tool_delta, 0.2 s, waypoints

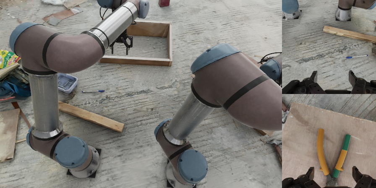R 664 740 516, 15 98 11, -83 7 55, 87. L -101 709 706, -3 87 -50, -100 0 6, 76. Camera 920, 2 85 53, 100 -3 0

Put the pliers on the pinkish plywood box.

R503509488500500500501 L500500500500500500501
